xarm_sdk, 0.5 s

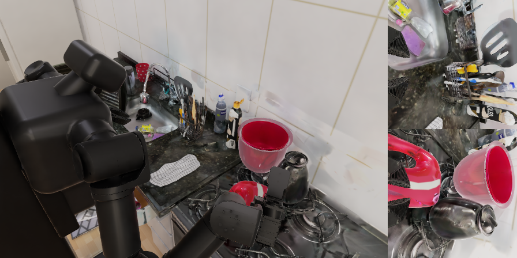R 386 -398 189, 64 42 -65, 51 -86 -6, 18. L 277 320 160, 80 -19 -57, -24 -97 -1, 31. Camera -117 -669 890, 49 62 -61, 78 -63 -1
right.set_servo_cartesian([386.2, -397.7, 188.8, -174.9, -49.4, 26.6])
right.set_gripper_position(158)
left.set_servo_cartesian([277.1, 319.9, 160.2, -179.0, -55.1, -14.4])
left.set_gripper_position(280)

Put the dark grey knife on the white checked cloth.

right.set_servo_cartesian([394.9, -376.0, 207.5, -174.1, -46.9, 30.7])
right.set_gripper_position(141)
left.set_servo_cartesian([287.7, 299.0, 162.1, -178.8, -57.1, -14.7])
left.set_gripper_position(278)
